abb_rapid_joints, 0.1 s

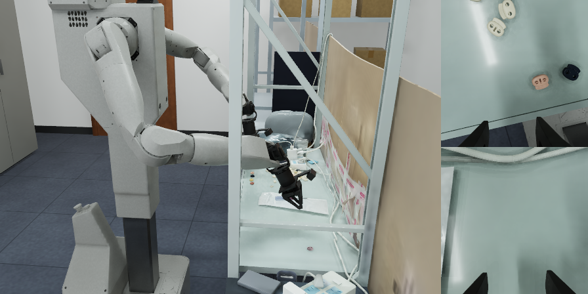R joints -32 -37 50 77 -88 -35 -47, 690 -260 74, 50 -8 -86, -17 -99 0, 39. L joints 58 54 -93 -102 116 38 -48, 508 198 99, 19 -5 -98, -25 -97 0, 33. Torso joints -172. Base. Camera 541 -1618 782, -10 93 -34, 99 10 0
T_ROB_R: MoveAbsJ [-32.3,-36.9,50.2,76.8,-88.4,-34.6,-46.7], vmax, fine, tool0;
T_ROB_R: g_MoveTo 39.4;
T_ROB_L: MoveAbsJ [58.1,53.8,-93.4,-102.3,116.2,37.7,-47.9], vmax, fine, tool0;
T_ROB_L: g_MoveTo 32.7;
Set_torso [-171.6];
Set_base [0.0,0.0,0.0];

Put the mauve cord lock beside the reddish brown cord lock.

T_ROB_R: MoveAbsJ [-32.1,-38.0,49.2,75.4,-89.1,-34.2,-46.1], vmax, fine, tool0;
T_ROB_R: g_MoveTo 40.0;
T_ROB_L: g_MoveTo 33.0;
